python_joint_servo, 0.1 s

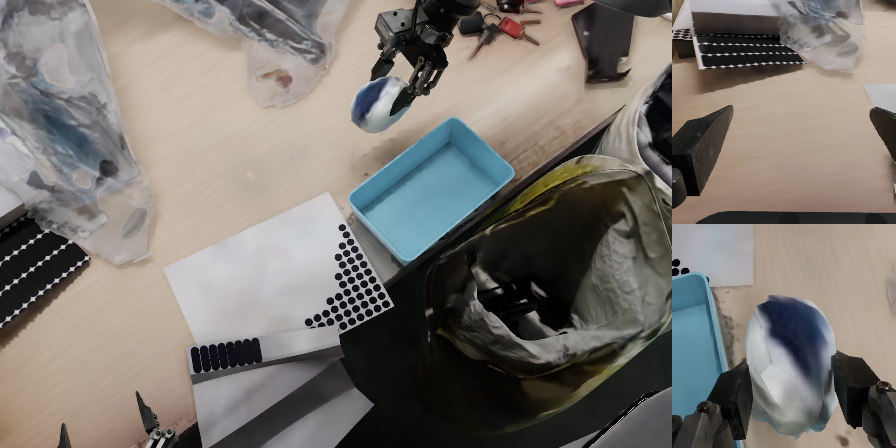R joints 39 38 -101 57 55 10 -67, 564 -328 112, 4 52 -85, 100 -7 0, 49. L joints 100 -72 -30 -128 -11 12 1, 410 203 108, 94 -17 -30, -18 -98 -1, 88. Camera 133 59 961, 33 -24 -91, -58 -81 0
right.servo_j([0.682, 0.667, -1.755, 0.998, 0.967, 0.176, -1.172])
right.gripper.move(0.049)
left.servo_j([1.747, -1.252, -0.517, -2.232, -0.199, 0.209, 0.009])
left.gripper.move(0.088)

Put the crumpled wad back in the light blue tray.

right.servo_j([0.776, 0.537, -1.785, 1.213, 0.911, 0.103, -1.110])
right.gripper.move(0.008)
